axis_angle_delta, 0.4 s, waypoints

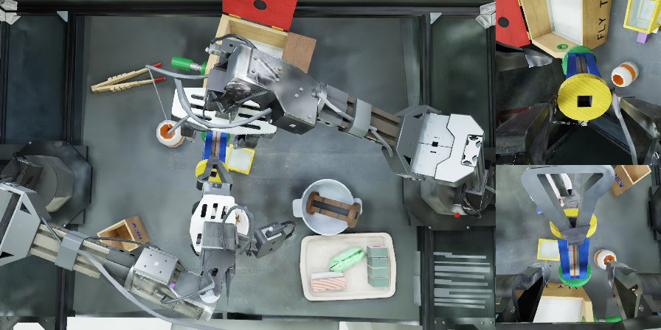R 73 54 278, -23 21 -95, 16 97 18, 63. L 15 59 267, 77 2 -63, -63 18 -76, 55. Camera -8 -1 910, 6 0 -100, 1 -100 0

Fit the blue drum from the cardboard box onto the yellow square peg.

right position: -2.2 1.1 -5.2; rotation: -0.41 0.85 -0.34 1.3; gripper: 6.4
left rotation: -0.50 -0.08 -0.86 0.1; gripper: 4.0
